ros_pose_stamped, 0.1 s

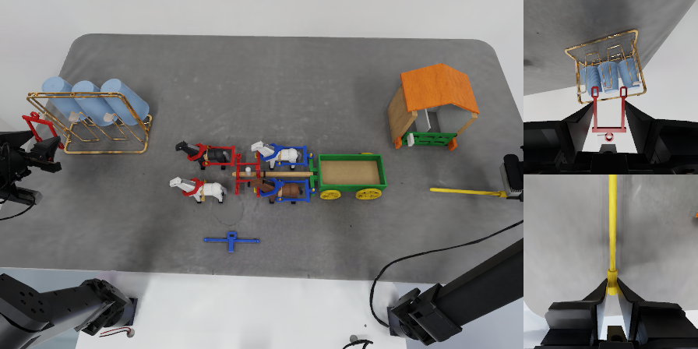R 287 -595 40, 4 -1 -100, 100 -6 4, 15. L 331 469 187, 87 -8 -49, 17 98 14, 51. Camera 3 -16 717, 43 3 -90, 3 -100 -2
right_pose: {position: {x: 0.2871, y: -0.5953, z: 0.0400}, orientation: {x: 0.727, y: 0.687, z: 0.014, w: 0.017}}
right_gripper: {position: 0.0148}
left_pose: {position: {x: 0.3306, y: 0.4686, z: 0.1870}, orientation: {x: 0.108, y: 0.855, z: 0.016, w: 0.506}}
left_gripper: {position: 0.0511}

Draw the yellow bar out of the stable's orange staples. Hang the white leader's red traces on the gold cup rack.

right_pose: {position: {x: 0.2722, y: -0.5829, z: 0.0325}, orientation: {x: 0.721, y: 0.693, z: -0.003, w: 0.001}}
right_gripper: {position: 0.0000}
left_pose: {position: {x: 0.3457, y: 0.4933, z: 0.1747}, orientation: {x: 0.069, y: 0.830, z: 0.016, w: 0.553}}
left_gripper: {position: 0.0405}
